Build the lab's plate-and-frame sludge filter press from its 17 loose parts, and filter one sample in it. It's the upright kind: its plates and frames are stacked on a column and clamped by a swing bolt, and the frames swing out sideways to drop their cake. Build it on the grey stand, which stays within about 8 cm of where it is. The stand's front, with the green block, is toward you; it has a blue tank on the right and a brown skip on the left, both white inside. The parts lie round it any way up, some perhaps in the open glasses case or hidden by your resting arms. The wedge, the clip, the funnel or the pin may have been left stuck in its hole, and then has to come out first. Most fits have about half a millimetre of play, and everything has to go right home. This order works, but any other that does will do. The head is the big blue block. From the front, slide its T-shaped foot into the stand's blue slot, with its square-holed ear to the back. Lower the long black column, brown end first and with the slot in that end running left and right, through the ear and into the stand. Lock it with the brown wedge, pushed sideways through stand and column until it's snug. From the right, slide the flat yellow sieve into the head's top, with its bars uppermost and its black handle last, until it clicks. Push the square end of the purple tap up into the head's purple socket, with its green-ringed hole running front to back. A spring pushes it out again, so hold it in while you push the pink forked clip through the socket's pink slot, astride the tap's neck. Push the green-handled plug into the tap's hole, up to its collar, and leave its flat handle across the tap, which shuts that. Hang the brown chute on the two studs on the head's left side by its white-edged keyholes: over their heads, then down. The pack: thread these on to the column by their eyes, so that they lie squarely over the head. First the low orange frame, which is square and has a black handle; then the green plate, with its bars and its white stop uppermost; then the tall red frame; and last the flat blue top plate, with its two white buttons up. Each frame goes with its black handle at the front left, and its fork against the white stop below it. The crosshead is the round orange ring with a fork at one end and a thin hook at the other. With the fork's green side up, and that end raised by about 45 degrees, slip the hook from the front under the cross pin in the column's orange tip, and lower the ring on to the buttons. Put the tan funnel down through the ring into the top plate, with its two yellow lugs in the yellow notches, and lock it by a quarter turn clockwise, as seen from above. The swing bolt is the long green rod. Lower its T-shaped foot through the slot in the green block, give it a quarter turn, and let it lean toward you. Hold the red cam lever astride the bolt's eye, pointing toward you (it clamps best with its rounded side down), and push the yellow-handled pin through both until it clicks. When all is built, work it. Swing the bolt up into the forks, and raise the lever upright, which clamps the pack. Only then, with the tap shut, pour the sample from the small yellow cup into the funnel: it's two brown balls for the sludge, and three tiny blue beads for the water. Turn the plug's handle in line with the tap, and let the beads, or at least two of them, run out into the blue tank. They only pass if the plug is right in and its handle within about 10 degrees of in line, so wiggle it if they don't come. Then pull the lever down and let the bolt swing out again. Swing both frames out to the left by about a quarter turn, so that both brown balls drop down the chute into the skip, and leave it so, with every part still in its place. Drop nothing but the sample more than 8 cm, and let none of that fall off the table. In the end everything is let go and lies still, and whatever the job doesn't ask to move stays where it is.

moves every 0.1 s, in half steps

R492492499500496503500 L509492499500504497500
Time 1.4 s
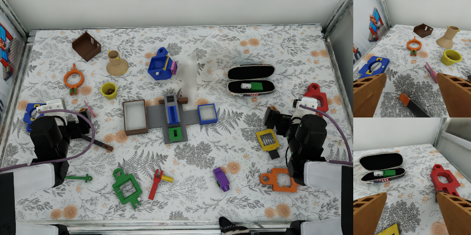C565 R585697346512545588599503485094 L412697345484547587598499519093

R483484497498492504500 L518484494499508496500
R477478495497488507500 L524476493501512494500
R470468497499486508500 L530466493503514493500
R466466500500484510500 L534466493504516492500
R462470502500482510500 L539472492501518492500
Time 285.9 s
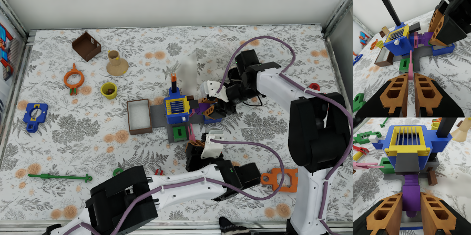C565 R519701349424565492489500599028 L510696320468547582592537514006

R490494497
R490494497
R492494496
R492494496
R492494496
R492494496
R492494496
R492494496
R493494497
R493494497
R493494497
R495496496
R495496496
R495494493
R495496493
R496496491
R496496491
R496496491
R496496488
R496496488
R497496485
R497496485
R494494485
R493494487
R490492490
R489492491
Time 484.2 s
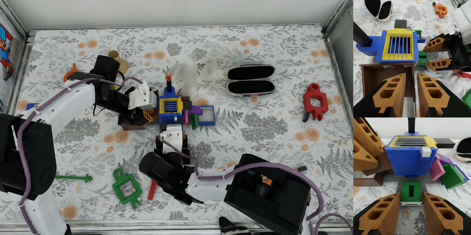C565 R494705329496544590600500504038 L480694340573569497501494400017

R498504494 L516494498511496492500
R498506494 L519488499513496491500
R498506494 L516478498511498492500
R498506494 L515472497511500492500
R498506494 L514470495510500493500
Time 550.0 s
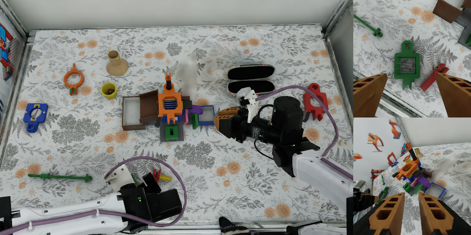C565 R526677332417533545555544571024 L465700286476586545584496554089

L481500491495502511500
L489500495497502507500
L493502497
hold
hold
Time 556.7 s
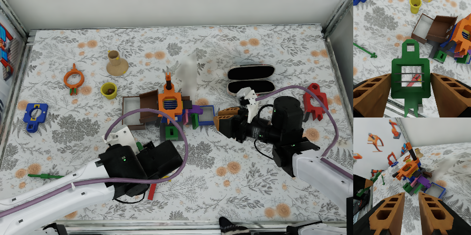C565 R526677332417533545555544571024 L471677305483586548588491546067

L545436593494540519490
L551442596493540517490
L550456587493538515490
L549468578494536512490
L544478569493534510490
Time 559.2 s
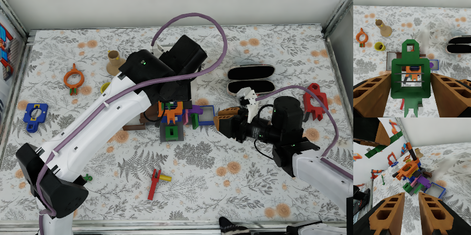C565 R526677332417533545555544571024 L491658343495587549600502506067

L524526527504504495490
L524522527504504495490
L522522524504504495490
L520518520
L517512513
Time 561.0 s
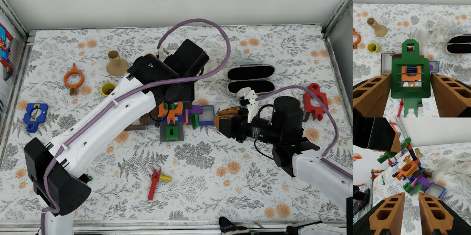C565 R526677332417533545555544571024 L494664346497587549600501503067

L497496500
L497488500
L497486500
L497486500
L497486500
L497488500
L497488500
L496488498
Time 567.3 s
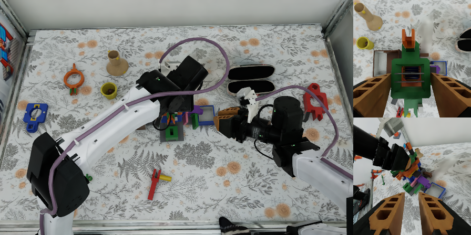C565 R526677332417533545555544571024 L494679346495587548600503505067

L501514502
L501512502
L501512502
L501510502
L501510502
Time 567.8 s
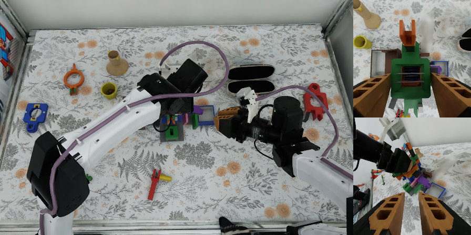C565 R526677332417533545555544571024 L494681346496587548600502505067

L501512502
L501510502
L501506502
hold
hold
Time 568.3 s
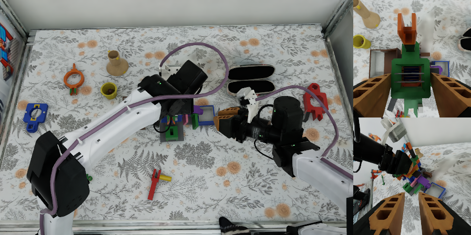C565 R526677332417533545555544571024 L494682346496587548600502505067

hold
hold
hold
hold
hold
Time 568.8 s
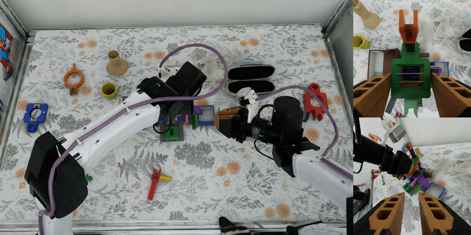C565 R526677332417533545555544571024 L494683347497587550600501505067

hold
R530500508499508496540 L500498500500500500514
R559500517497516490540 L500496500498500501507
R581502521496522483540 L500494500
R587498522496524481527 L501494502
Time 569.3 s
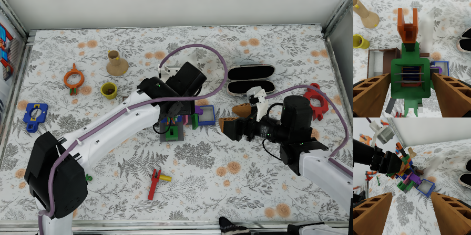C565 R534679334422537551563544564079 L494683346497587549600501505074

R587498522498524480518 L501494502
R587504522495524479500 L501494502
R590512519494524477500 L501492502
R590512519494524477500 L500492500
R588512520494524477500 L499492498
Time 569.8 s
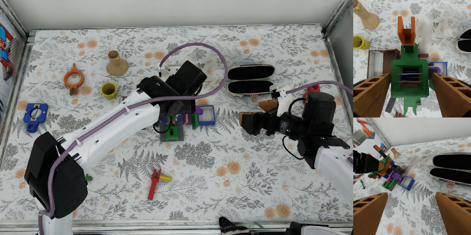C565 R550681339435546560576539552090 L494682347498587550600500505074

R588516520494524477500 L498492494
R590518522494524477500 L496490491
R591524521492524479500 L497486490
R591530521489524478500 L497480485
R591532521489524478500 L497472482
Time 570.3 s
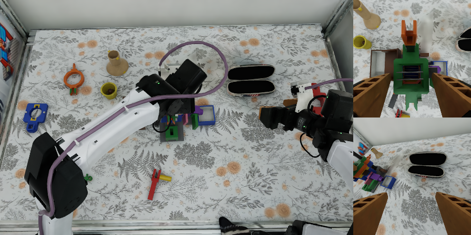C565 R570684344454556569589530535090 L494680346497587549600501505074

R590530522491524477500 L498466480
R590530522491524477500 L495460479503502498500
R592530523492526479500 L489454478507504493500
R593530524492526479500 L484448477510506490500
R595530523492526479500 L475454476513514483500
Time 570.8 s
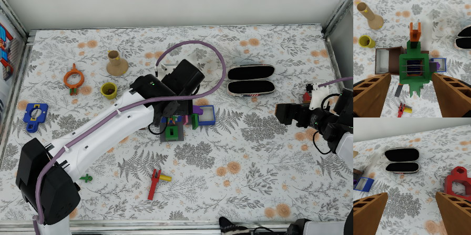C565 R586691347472564571596521519090 L492676342498587549600500503074

R596526527494526477500 L476462483517518478500
R597524529495526476500 L476472490520522476500
R598524531497526475500 L478472501523524471500
R599524532499526474500 L480472507527526469500
R595520533500524476500 L487470507528528467500
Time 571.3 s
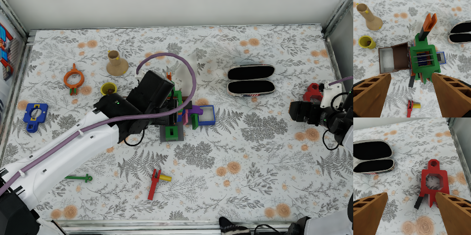C565 R602698350490571569599512502090 L483675337514583553599490491074

R590520534501522477500 L486468505532532462500
R588520533501522477500 L482468503534538458500
R563510526503514480500 L477468499537540456500
R541500520504510485500 L481464501539544455500
R526488516506504488500 L486464498542546453500
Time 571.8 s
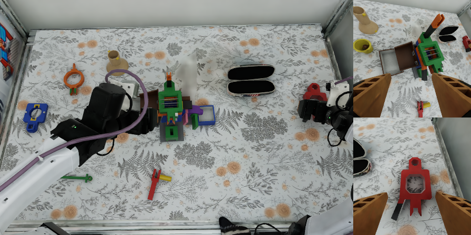C565 R612703353502574568600504492090 L472676335538572558592472474074

R522488517506502491500 L488464497543548454500
R518488514506502491500 L489466491545548456500
R518488514506502491500 L494462492544546459500
R515492511505502494500 L503460490542542463500
R510496507 L507460490540538469500
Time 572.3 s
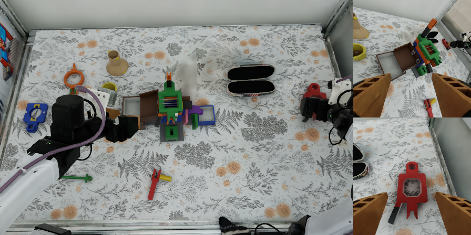C565 R614702354505572569600501492090 L465678334562553557578458454074

R505500504 L509464489536532474500
L507470490531528478500
L505478489526524481500
L503486490523522484500
L502496489520520486500
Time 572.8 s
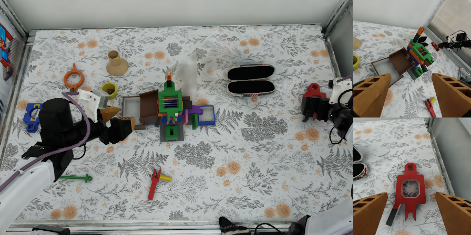C565 R615702355506571570600501491090 L464675333573540556569456442074

L500502486518520487500
L502498489516516488500
L505494489514514492500
L509492491513510493500
L507494490511508495500
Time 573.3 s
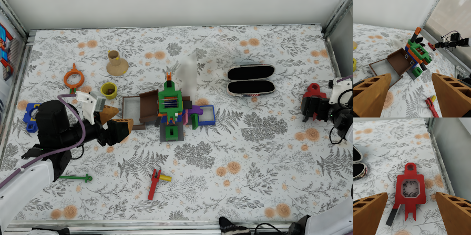C565 R615702355506571570600501491090 L463676333577535553564455437074

L506496491509508496500
L506498491508506497500
L504498495508506497500
L502498499506504498500
L500498500
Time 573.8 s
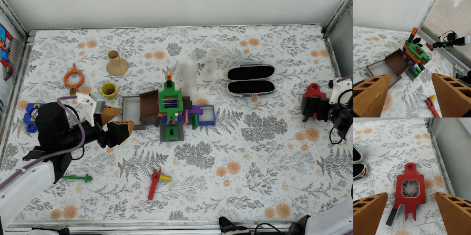C565 R615702355506571570600501491090 L464676332579531552561456434074

hold
hold
hold
hold
R501510512
R501520526502500499500
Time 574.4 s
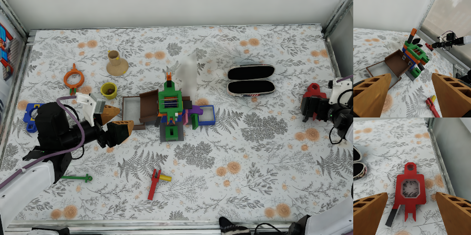C565 R615702355506571570600501491090 L464675332580530552560457433074

R502516523
R501514526
R501506529505500497500
R501502529505500497500
R499506526
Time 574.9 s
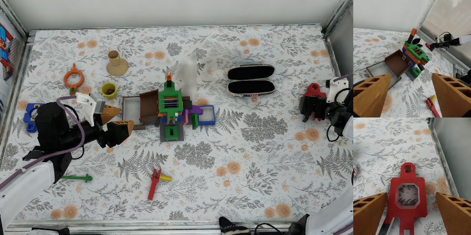C565 R616708359506572569600500491090 L464675332580530552560457433074

R497504524
R497506524
R497504520
R496504518
R496504518
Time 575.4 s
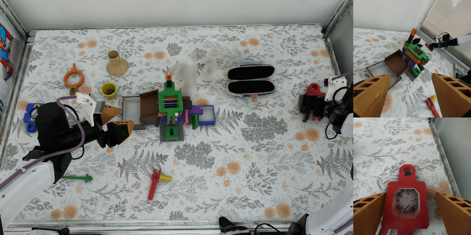C565 R617709361506572570600500492090 L464675332580530552560457433074

R495504521
R494502516
R495498511
R496496508
R496496508
R496496508
R496496508
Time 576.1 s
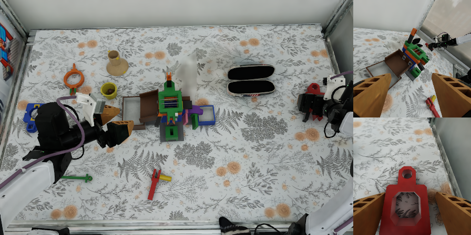C565 R617710363506571570600499492090 L464676332580531552560457433074

R495498506
R496500505
hold
hold
hold
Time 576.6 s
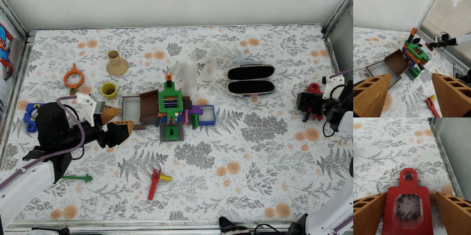C565 R616710364507571570600500491090 L464676332580531552560457433074

hold
hold
R496498501
R490498503
R490498503
R494498502
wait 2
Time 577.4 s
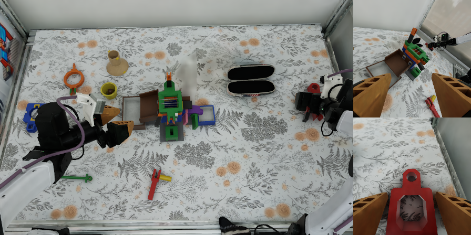C565 R615710364506571570600500492090 L464676332580531552560457433074

R502498499502500499466
R502498499502500499466
R500498497502500499481
R500500497502500499488
R500500497502500499488
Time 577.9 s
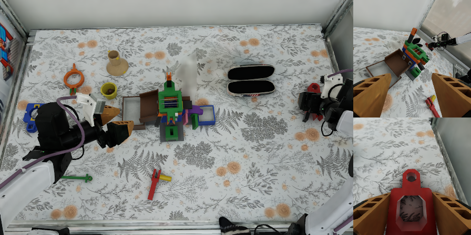C565 R615710364506571570600499491068 L464676332580531552560457433074

R500500497502500499488
R499490496
R499482496
R498462494
R498444494
R498424494
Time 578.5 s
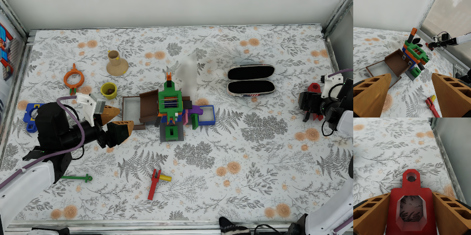C565 R615709364507571570600499491068 L464676332580531552560457433074

R499408498
R502420503
R501442502
R498466497
R497476495
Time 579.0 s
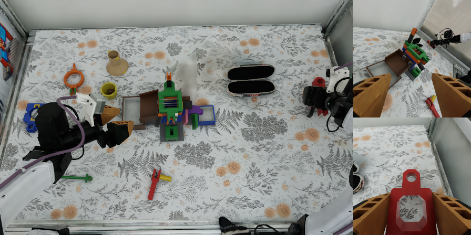C565 R615701364507570571600499491068 L464676332580531552560457433074

R498472497
R499470498
R501468502
R502472506
R501482504
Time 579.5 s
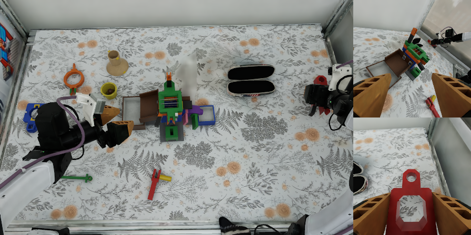C565 R615698364507570571600499491068 L464676332580531552560457433074

hold
R498506497
R499506498
hold
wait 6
R473488497 L487488492492494496500
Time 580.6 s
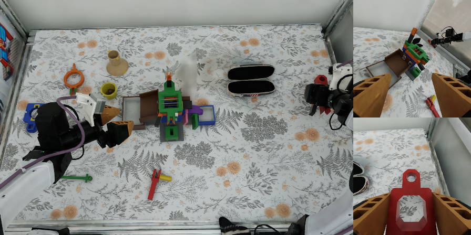C565 R615697364507570571600499491068 L463676332580531552560457433074

R447474494 L474478484485490493500
R424460490 L465466476480488490500
R435468485 L475472479481492491500
R440478479495504503490 L477476475476494487500
R441492473492506506490 L477474472472494485500
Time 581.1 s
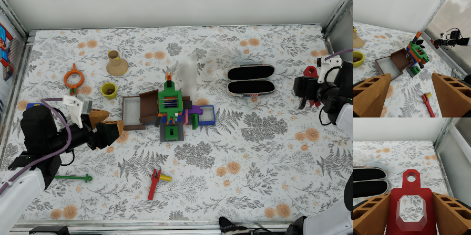C565 R603688366505567574600498496068 L457673329576533556565450442074

R430496467489506505490 L472458471473492483500
R440498471489506505490 L484452477481496484500
R440492474491506504490 L485450476481498484500
R443492472492508503490 L485454472477498482500
R431488473492508503490 L477450467476496480500
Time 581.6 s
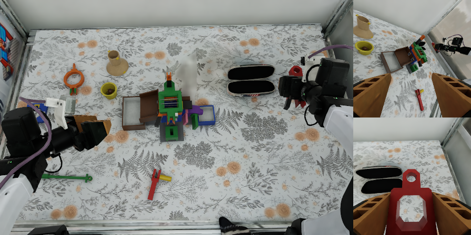C565 R588683364503569573600499497068 L449668325572537559566438458074

R444490476494506502490 L486452473483498483500
R461496476494508502490 L494458475484502484500
R475502479493510500490 L498464477484504484500
R470500479493510500490 L494460477487502485500
R463494482494508499490 L493456476487500485500
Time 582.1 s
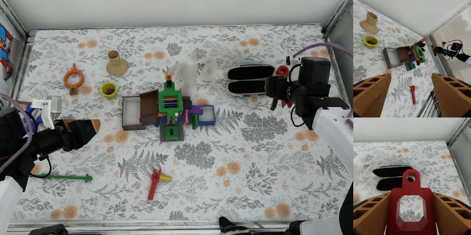C565 R579681362503569572600499497068 L445665323571539559565431468074

R461488484496506501490 L494454475490500485500
R466484487497508500490 L495454476490502485500
R455474488500508500490 L502460482492504486500
R439464490500508500490 L507468485496506488500
R427454491503506500490 L513472488500508490500
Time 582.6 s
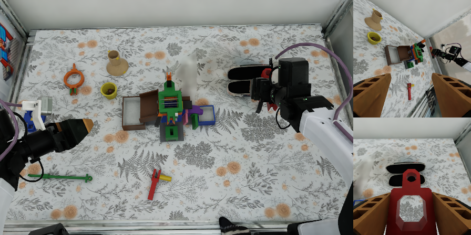C565 R565679359502572570600499499068 L442662320570541559563427476074

R449460494503508500490 L513472491501508492500
R455464493502510499490 L513472493504508492500
R454468491499512498490 L511470495505508494500
R439466490499510498490 L509474496505506494500
R450474492500510500490 L506480498505504497500
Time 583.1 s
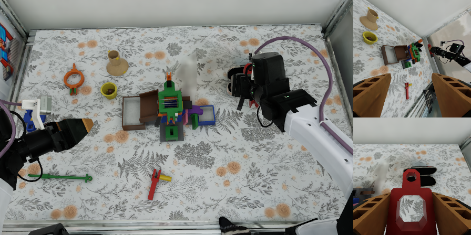C565 R552672358500570571600499500068 L443659320572539558561425474074

R454484491497510500490 L503490498
R454492491495512496490 L502496499
R440488491495510496490
R449496494495510496490
R454504494494510495490
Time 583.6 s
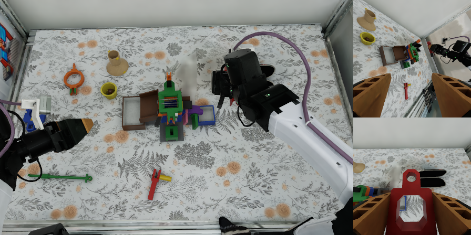C565 R536665356498568573600502501068 L443658319573537557560425472074

R454506494493512493490
R437502494493510493490
R449504494493510493490
R454504494493510493490
R455506493493512490490
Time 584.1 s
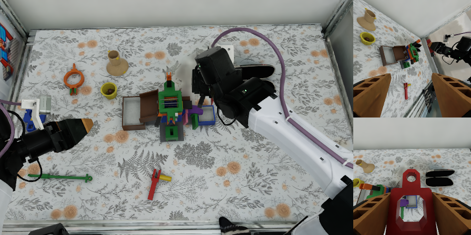C565 R522661355497569572600502501068 L443658319573537557560425472074

R441504493493512490490
R451510490494510492490
R454512491493510490490
R455514493492510489490
R443510496495510489490
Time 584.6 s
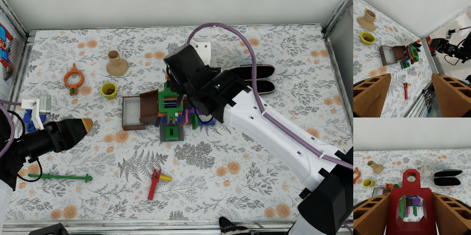C565 R508657354497569572600503502068 L443658319573537557560425472074

R460516492495508489490
R469524490493510487490
R479526495495510486490
R476524500496510488490
R475526496496508488490
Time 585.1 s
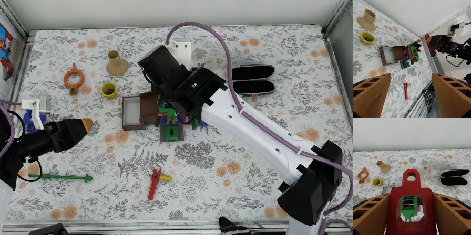C565 R497655352496569572600503502068 L443658319573537557560425472074

R482526496495508486490
R489524498495510486490
R496526501495510486490
R503528500496508488490
R507538500495508486490
